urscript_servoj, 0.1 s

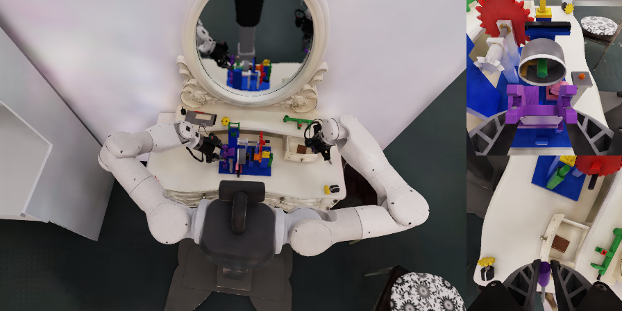R joints 46 -12 -38 -112 11 14 78, 387 -307 231, 19 9 -98, 93 29 21, 15. L joints -21 -44 53 -95 -70 -7 -38, 407 80 99, -1 -72 -69, -100 0 1, 45. Camera -199 12 1242, 47 2 -88, 6 -100 1
servoj([0.7946, -0.2133, -0.6655, -1.9626, 0.1957, 0.2386, 1.3647]) # right
rq_move(210) # right
servoj([-0.3579, -0.7702, 0.9336, -1.6552, -1.2131, -0.1221, -0.6572]) # left
rq_move(116) # left

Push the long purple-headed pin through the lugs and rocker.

rq_move(255) # right
servoj([-0.3484, -0.7738, 0.9339, -1.6457, -1.2155, -0.1255, -0.6611]) # left
rq_move(255) # left
